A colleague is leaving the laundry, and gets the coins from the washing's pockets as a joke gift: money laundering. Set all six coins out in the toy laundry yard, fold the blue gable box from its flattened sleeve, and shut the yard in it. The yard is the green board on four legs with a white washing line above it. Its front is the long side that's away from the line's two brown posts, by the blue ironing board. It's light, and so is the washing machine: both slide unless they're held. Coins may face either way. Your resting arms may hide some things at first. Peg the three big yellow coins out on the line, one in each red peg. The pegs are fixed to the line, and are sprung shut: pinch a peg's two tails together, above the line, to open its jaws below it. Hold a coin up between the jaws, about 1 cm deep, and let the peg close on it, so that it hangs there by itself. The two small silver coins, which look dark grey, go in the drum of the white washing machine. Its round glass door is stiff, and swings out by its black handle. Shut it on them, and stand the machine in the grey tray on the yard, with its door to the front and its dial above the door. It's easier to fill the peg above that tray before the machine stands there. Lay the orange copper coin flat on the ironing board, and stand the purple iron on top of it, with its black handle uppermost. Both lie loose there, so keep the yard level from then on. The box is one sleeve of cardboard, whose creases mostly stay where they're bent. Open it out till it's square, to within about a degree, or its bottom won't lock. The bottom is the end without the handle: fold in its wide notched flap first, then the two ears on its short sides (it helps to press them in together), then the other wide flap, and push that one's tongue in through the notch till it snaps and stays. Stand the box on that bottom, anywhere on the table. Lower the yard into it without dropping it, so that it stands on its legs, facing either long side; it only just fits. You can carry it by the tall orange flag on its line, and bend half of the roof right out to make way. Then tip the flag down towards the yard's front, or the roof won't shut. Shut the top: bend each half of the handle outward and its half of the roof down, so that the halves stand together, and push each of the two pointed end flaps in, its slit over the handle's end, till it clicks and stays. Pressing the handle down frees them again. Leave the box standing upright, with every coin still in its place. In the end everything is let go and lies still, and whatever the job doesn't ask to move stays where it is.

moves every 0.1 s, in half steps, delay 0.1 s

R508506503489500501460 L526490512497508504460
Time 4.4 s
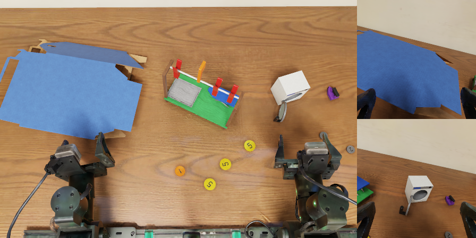C571 R573673298505517598597477499093 L439681299488515598597479515093

R517512508478498500460 L553482523494514505460
R520512510471496498478 L567476530490516507471
R512492512475490499500 L561454531494512510488
R507484514479488499500 L557438535500508509494
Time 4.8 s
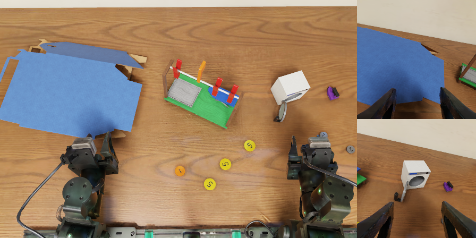C571 R578679299509533594597477498051 L450683303500522598598483504046

R507484514477486498500 L556438538500508509500
R509488514477488498500 L558442539499510507500
R512484516479488497500 L563442539499512507500
R513484518479488497500 L565440540501514506500
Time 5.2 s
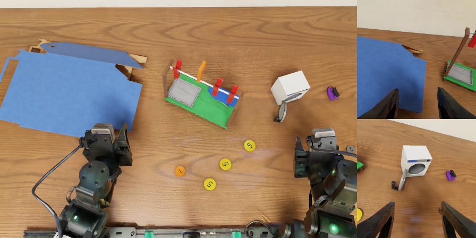C571 R581682300507549587597478504051 L461678308508528596599488495043

R516486519479488497500 L570438540501514506500
R517486521478490495500 L572438541502516508500
R518486520478490495500 L572438541502518508500
R521486521478492495500 L572442541500518509500
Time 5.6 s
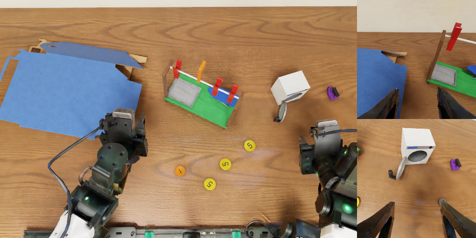C571 R584685301505565576597480511051 L473673313517533593599491486043

R525486521478492495500 L577444541497520508500
R526486523478492495500 L582444538497522508500
R529488524480494494500 L585440539499524507500
R532490525480494494500 L589442538498526505500
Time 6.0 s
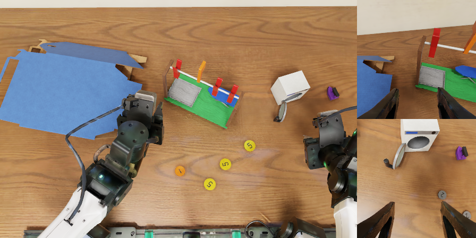C571 R587687302502577563597483517051 L484669319522540589597496477043

R533492522477496493500 L589446538498526505500
R537492522476496491500 L590446537498526505500
R538490524478496491500 L590446537498526505500
R540492523478496491500 L590446535498528505500
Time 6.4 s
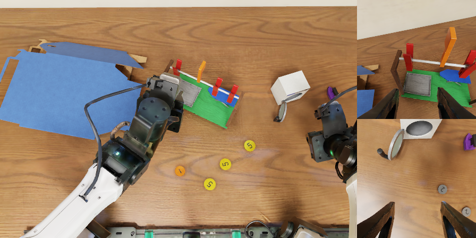C571 R590690304500588548597488522051 L497665325530546584594499467043

R544498523471496490500 L565456525501520502500
R550502525464496490500 L539466512504514500500
R553506528462496489500 L520474506505508497500
R555506527462496489500 L516476506505506497500
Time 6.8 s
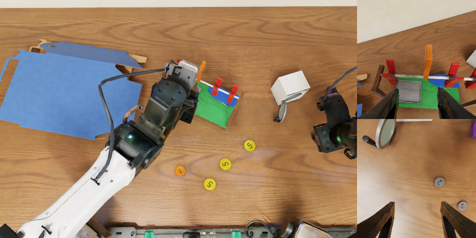C571 R595692306499596528596493526051 L504662328536549580591500460043

R557508526460496490500 L516476506505506497500
R557510526460496490500 L516476506505506497500
R558518528459494488500 L514476507505506497500
R558526528459494488500 L514476507506504499500
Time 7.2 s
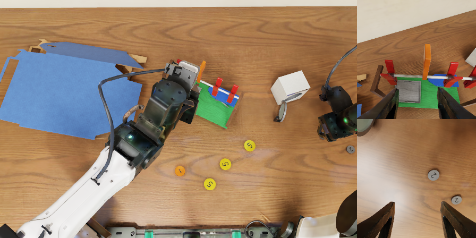C571 R601696308499600502596500529051 L505662328536549580591499459043

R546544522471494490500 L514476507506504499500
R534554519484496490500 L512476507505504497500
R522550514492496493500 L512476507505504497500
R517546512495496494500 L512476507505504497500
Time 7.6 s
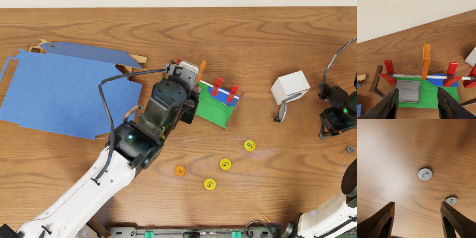C571 R607703310502599485595503530051 L505662328536549579591499459043

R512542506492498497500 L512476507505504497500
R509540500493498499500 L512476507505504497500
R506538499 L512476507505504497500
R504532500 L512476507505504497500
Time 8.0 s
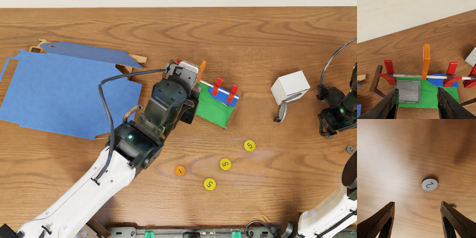C571 R608709311503599484595502530051 L505661328537548579591499458043

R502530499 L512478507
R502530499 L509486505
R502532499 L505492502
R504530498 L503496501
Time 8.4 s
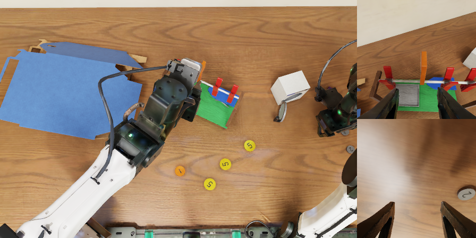C571 R608711311503599484595502530051 L506659329538547580590499457043

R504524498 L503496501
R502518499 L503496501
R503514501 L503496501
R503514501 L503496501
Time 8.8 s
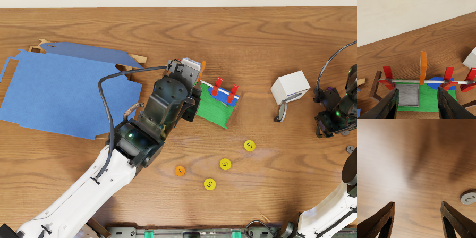C571 R608713311503599483595502530051 L506659329538547580590499457043

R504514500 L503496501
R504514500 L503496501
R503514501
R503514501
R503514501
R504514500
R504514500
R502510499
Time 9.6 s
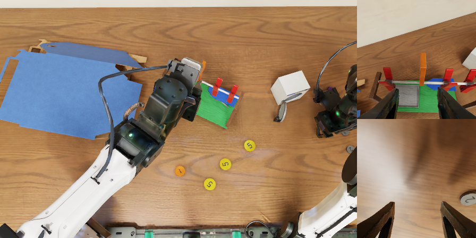C571 R608714311503599483595502530051 L506659329538547580590499457043

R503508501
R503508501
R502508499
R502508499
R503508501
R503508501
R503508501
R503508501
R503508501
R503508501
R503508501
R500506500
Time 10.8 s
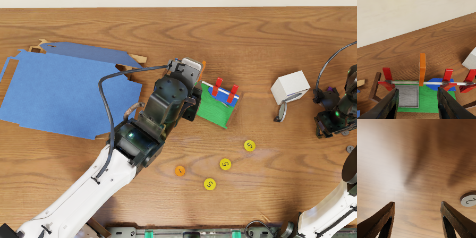C571 R608714311503598483595502531051 L506659329538546580590499457043

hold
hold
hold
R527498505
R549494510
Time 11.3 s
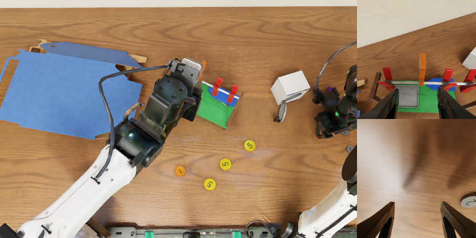C571 R609715311503598482595502531051 L506659329538546580590499457043

R549492514
R552484517
R545480516
R545482516
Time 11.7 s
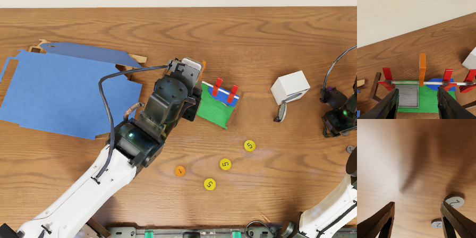C571 R615716312503598482595503531051 L506659329538546580590499457043

R542484513
R529486510
R525490510
R522492509
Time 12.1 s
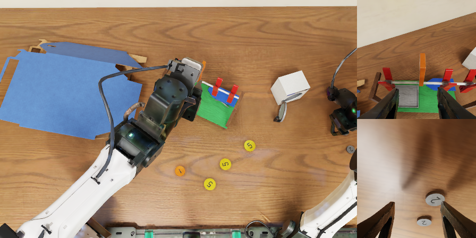C571 R620715314503598482595502531051 L506659329538546580590499457043

R525494510
R527494510
R527494510
R524494509
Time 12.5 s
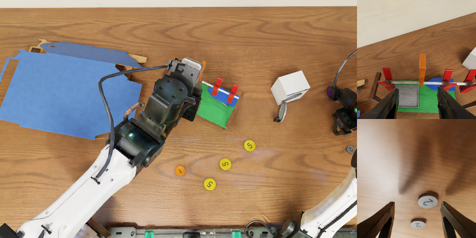C571 R623716314503598482595503532051 L506659329538546580590499457043

R517492508
R512490507
R511488508
R511488508
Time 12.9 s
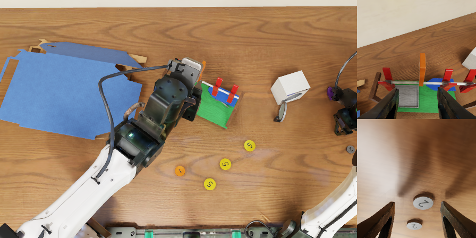C571 R624717314503598482595503532051 L506659329538546580590499457043

R511486508
R511488508
R511488508
R511488508
R511488508
R511488508
R510488506
R510488506
R509490505
R509490505
R508490503
R506492504
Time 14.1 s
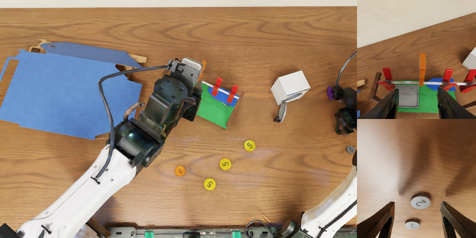C571 R625716315504598483595502532051 L506659329538546580590499457043

R505492502
R505492502
R505492502
R505492502
R505492502
R506492504
R504496503
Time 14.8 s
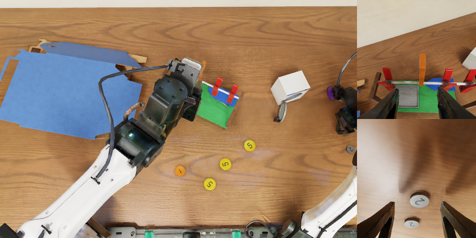C571 R625716315504598483595502532051 L506659329538546580590499457043

hold
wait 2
R501508497 L510506513
R501516493 L522514527500502500500
R500522491 L528520535
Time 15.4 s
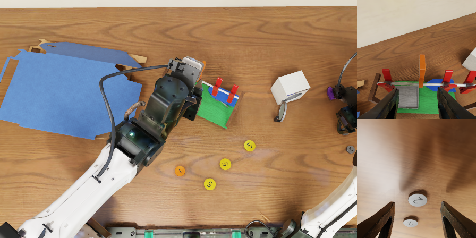C571 R626715315504598483595502531051 L507659330539546580590499457043

R497528488 L524520533
R494526487 L517512523
R494526487 L512506521500502500500
R495524489 L511504519
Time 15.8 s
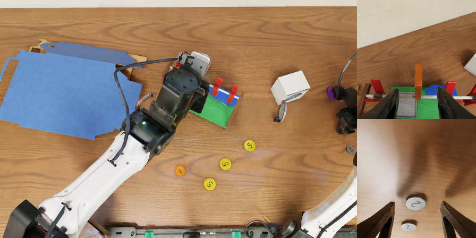C571 R626717315504599484595501531051 L511662335539547579590500456043

R494524487 L511504519
R492522488 L507504514
R494518487 L504504514
R495516489 L505504515
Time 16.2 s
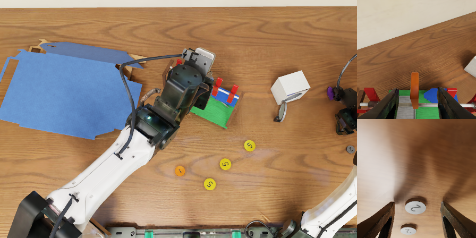C571 R626718315504599484595501531051 L513663338539547579590500456043

R495516489 L508506516
R493516490 L506508517
R493516490 L502504513
R493514490 L500502509
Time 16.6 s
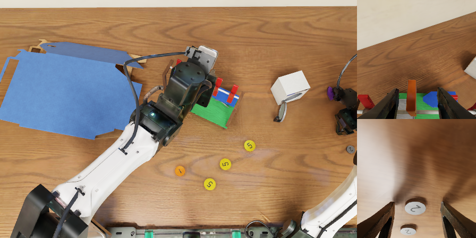C571 R626719315504599484595501531051 L515664339540547579589500455043

R493514490 L496498506
R493514490 L496500506
R495514489 L496500506
R493514490 L496500506
R494512492 L495500504
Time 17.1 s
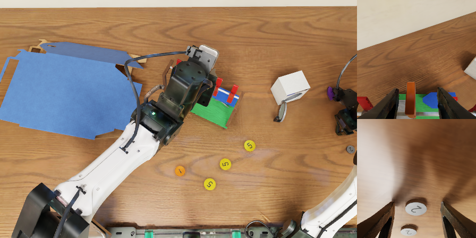C571 R626719315504599484595501531051 L516664340540547579589500455043

R496512491 L495502504
R496512491 L495502504
R494512492 L495502504
R494512492 L495502504
R496512491 L495502504
R496512491 L495502504
R494512492 L495502504
R494512492 L495502504
R496512491
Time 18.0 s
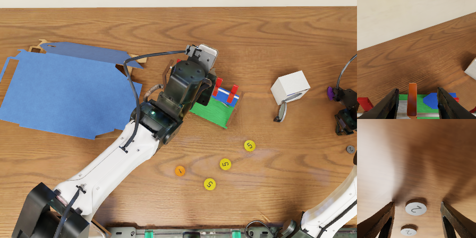C571 R626719315504599484595501531050 L515664340540547579589500455043

R496512491
R494512492
R494512492
R497516493
R497522495
R497518495
R497516493
R497516493
R497516493
R497516493
R497516493
R497516493
R497516493
R497518493
R497516493
R497520493
R497522493
R497520493
R497518493
R497518493
R497518493
R497518493
R497518493
R497518493
R497518493
R497516493
R497516493
R497506493 L498500501
R497498493 L496500502
R497492495 L495500503
R497490495 L496500500
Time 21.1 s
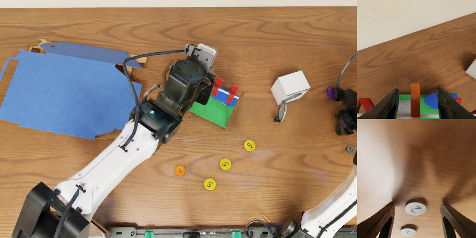C571 R626719315504599484595501531050 L515664341540547579589500455043

R499490494
R500488491
R500488491
R500488491
R500494491
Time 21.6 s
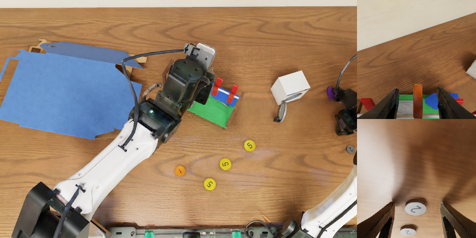C571 R626719315504599484595501532050 L514664341540547579589500455043

R500498491
R500502491
R499506489
R498506487
R498506487
R498506487
R498506487
R498506487
R498506487
R497506488
R498506487
R499486485
R499466483
R500472487
R503478496
R503484505505500496500
R503490505505498496500
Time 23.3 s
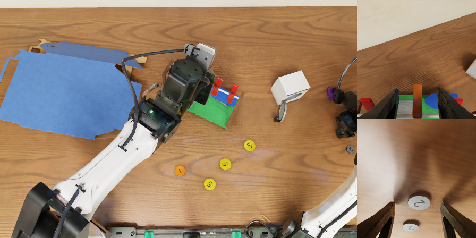C571 R626719312502598481595504531050 L514664341540547579589500455043

R500494504
R498500505
R497506504
R497506504
R495506503
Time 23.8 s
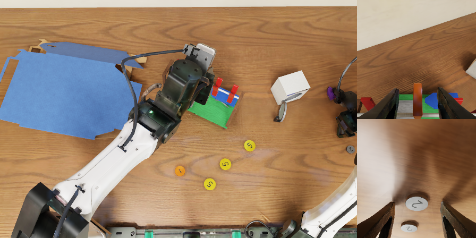C571 R627719313503598482595503531050 L514664341540547579589500455043

R494506501
R494506501
R494506501
R494506501
R494506501
R494506501
R494506501
R494504501501500502493 L500500500500500500493
R494506501500500500493 L500500500500500500493
R491504500501500502486 L500500500500500500486
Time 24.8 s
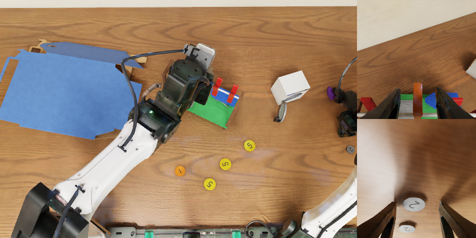C571 R627719313505598482595501531045 L514664341540547579589500455038

R490504498501500502486 L500500500500500500486
R488504499499500503486 L500500500500500500486
R488504497499500503486 L500500500500500500486
R488504497499500503486 L500500500500500500488
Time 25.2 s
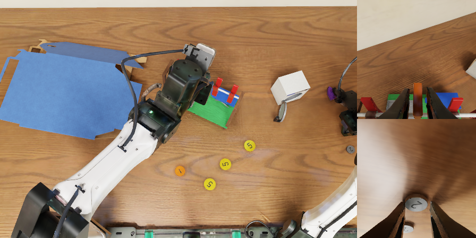C571 R628719313506598482595500532025 L514664341540547579589500455017

R488504497500500504487 L500500500500500500491
R488506497500500504493 L500500500500500500494
R488506497500500504493 L500500500500500500494
R488504497500500504493 L500500500500500500495
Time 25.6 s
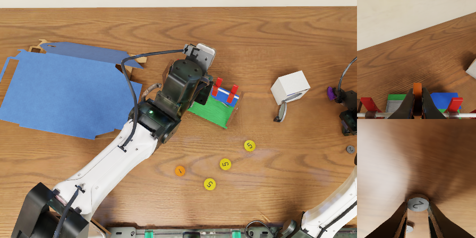C571 R628719313506598482595500532023 L514664341540547579589500455008

R488504497 L500500500500500500495
R488504497
R488504497
R486506498
R488504497
R488504497
R488504497
R488474497 L498486501
R488444497 L498472501
R490418502 L498458501500502500493
R498392523517500499490 L496454506502514499493
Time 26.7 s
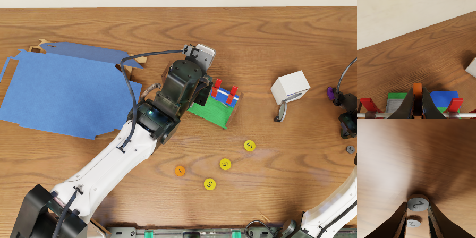C571 R625718310502597477595505531023 L514664340540549578589500455008

R497376535529500495490 L495448509505524497493
R493380532530500497490 L497446508508530494493
R479402530538500502490 L502444504510540493493
R465426528547500506490 L505446497510550493493
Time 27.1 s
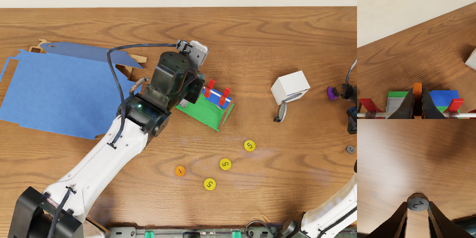C571 R624705311502599483595504531023 L510664341545552573585499448008

R449446520551500514490 L506446493510556493493
R443460516552500517490 L507446492511560490493
R441470515551500518490 L509446491511564490493
R437474512550498521490 L512448492511566490493
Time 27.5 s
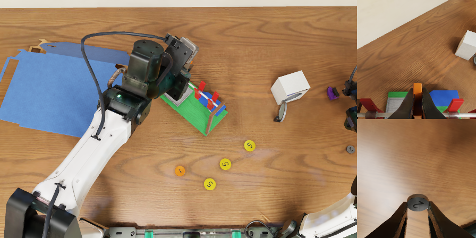C571 R618700314498600506595500531023 L505663340560552560572497430008

R436472515551498520490 L515458495511566490493
R437472517551498520490 L514468493509566491493
R436472515552498522490 L510470493509566491493
R436472515552500522490 L509466496513566490493
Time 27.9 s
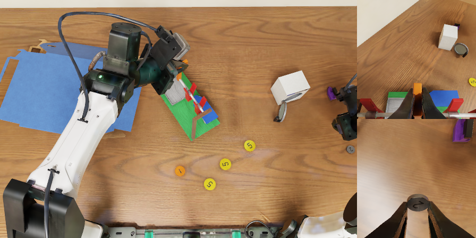C571 R610701315490595530595499532023 L503661339575552540551494414008

R436472515551500523490 L506462499518566487493
R436470515550502525490 L506462499520566486493
R437476517550502525490 L503464501519566484493
R438480518548502526490 L502464504523566483493
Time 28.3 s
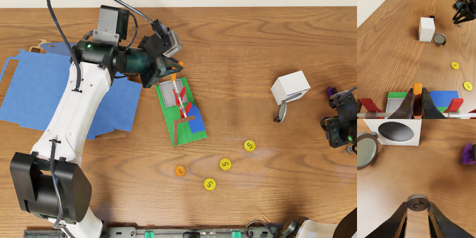C571 R602701316484583554594497533023 L500661337583553515525487404008

R440494524546500527490 L503476512528556480493
R442502532547498529490 L508490516534544479493
R447514534538498529490 L511492515529528482493
R447524532528496531490 L511486510519518484493
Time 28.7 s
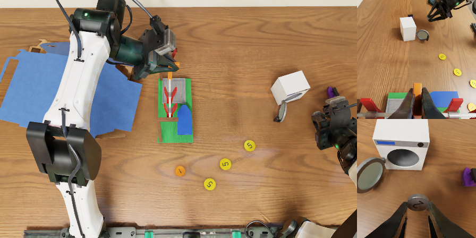C571 R596702322481560577595492530023 L498661337586550495498493400008

R453528527518496529490 L512480507511510486493
R461520521512496525490 L511482508507506486493
R467510520507498519490 L511486508503502488493
R473502522505498515490 L511486508499502489493
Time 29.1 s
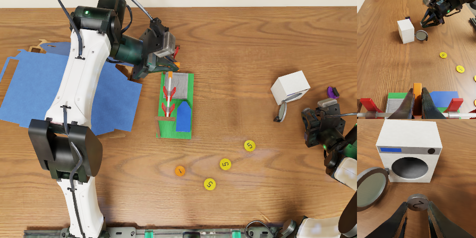C571 R593708326476552582595496530023 L499661337587550494495498400008

R477498522503498512490 L512488506497502488493
R481500520502498510490 L510488506498502490493
R483496521503498507490 L510488506499502489493
R485494525503498505490 L511488508499502489493
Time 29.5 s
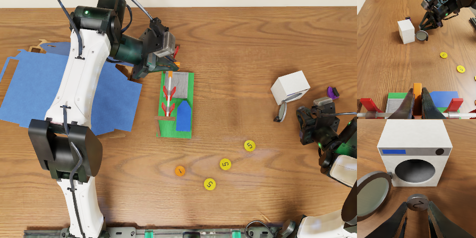C571 R590710328474550583595500530023 L499660337587550495495498400008

R488492526 L510488506499502489493
R494488525 L510488506497502488493
R500482524507502501490 L510488506497502488493
R503478525509502500490 L511488508499502489493
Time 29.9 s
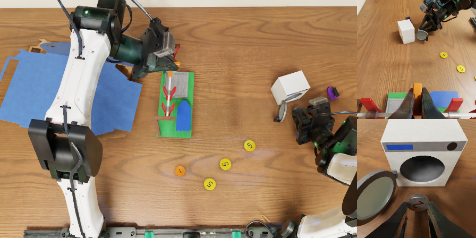C571 R588712328472551582595502532023 L499660337587550494494499400008

R501480521506500499490 L511488508499500489493
R500482518 L510488506499500489493
R500480518 L511488504497500488493
R500480518 L510488502495502489493
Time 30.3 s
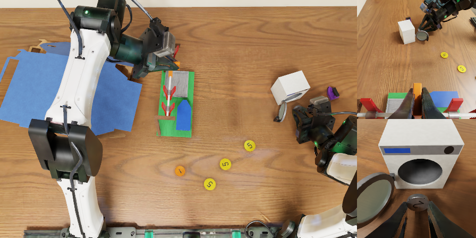C571 R588712329472549582595502531023 L499660338587549495494500400008

R500480518 L510490502495502489493
R500480518 L511488504495500489493
R500480518 L512488506497500488493
R501482517 L511488504495500489493
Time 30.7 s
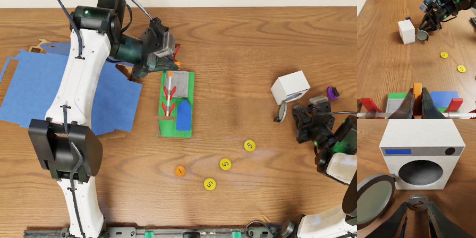C571 R588711330472549582595501532023 L499660338587549495494499400008

R503484512 L511488504495502489493
R503490507 L511488504495502489493
R503490505 L510488506498500490493
R503490505 L510488506498500490493
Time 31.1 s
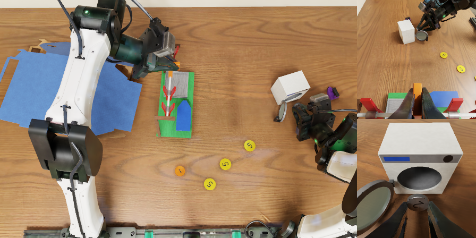C571 R588710331472549583595501532023 L499660337587549494494499400008

R503490505 L511488504497500488493
R503490505 L511488504497502488493
R503490505 L511490504495502489493
R503490505 L510490502495500489493
R503490505 L510488506498500490493
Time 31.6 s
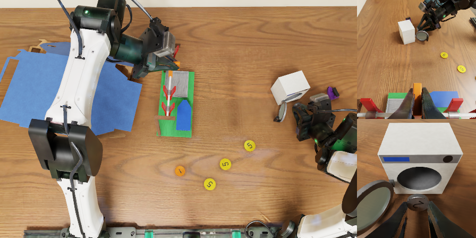C571 R588710331472549583595501532023 L499660338587549495494499400008

R502492504 L511490504495500489493
R501494502 L511490504495502489493
R501494502 L510490502495502489493
R501494502 L511490504497500488493
R501494502 L510488506498500490493
R501494502 L510490502495500489493
